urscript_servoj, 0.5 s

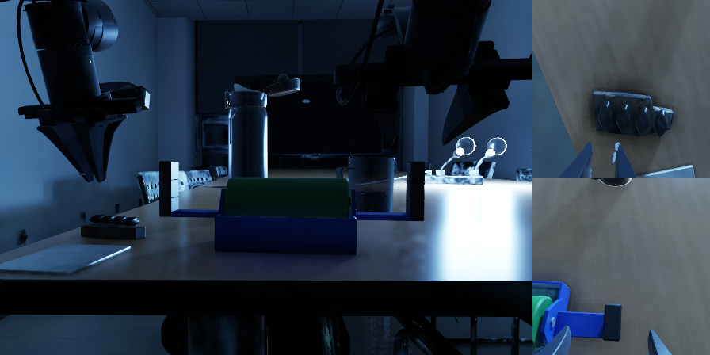R joints 31 94 64 -15 27 24, 414 -140 120, 75 -7 -66, -8 -100 1, 49. L joints -8 127 116 -61 3 14, 491 229 80, 27 -11 -96, -36 -93 0, 15. Camera -48 -3 92, 100 4 -4, 4 -100 0
servoj([0.5454, 1.6424, 1.1209, -0.2647, 0.4746, 0.4273]) # right
rq_move(108) # right
servoj([-0.1395, 2.2203, 2.0175, -1.0662, 0.0591, 0.2491]) # left
rq_move(209) # left

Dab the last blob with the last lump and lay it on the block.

halt
